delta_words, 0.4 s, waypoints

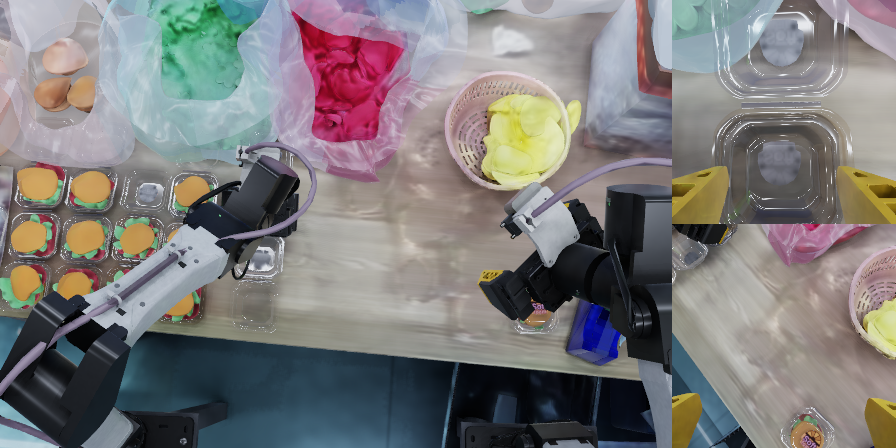R 224 698 147, -39 83 40, 73 1 68, 93. L -118 907 272, 4 88 48, 100 1 -9, 62. Camera 953, 0 97 25, 100 0 0

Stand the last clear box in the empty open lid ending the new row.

R open 1 L near 1 open 24
